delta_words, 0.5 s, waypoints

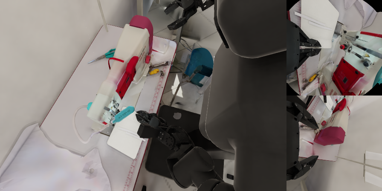R 103 500 621, -80 59 -7, -6 3 100, 108. L -20 660 179, -58 58 57, 35 -46 82, 9. Camera 703, 0 92 39, 100 0 0

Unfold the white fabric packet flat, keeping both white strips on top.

L down 3 away 3 tipaway 0 close 9
